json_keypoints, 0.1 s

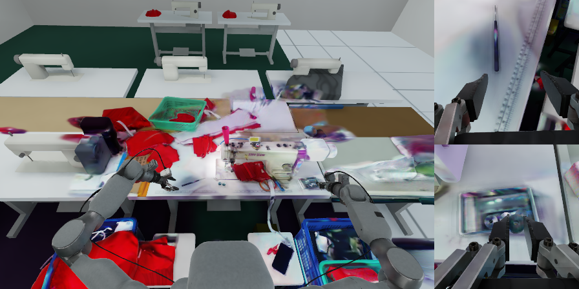R 632 -605 60, 67 0 -74, 1 -100 0, 19. L 614 225 75, 23 -57 -79, -93 -37 0, 60. Camera -61 33 1108, 69 -3 -72, -2 -100 2
{"right": {"points": [551.4, -604.7, 149.4, 631.4, -585.3, 60.0, 631.7, -624.1, 60.2]}, "left": {"points": [586.9, 293.2, 170.3, 576.8, 210.2, 75.4, 651.2, 239.6, 75.5]}}

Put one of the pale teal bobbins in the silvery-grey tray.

{"right": {"points": [557.4, -605.9, 147.3, 637.5, -589.1, 58.0, 637.9, -621.4, 58.2]}, "left": {"points": [586.8, 293.2, 170.4, 576.8, 210.1, 75.5, 651.3, 239.7, 75.6]}}
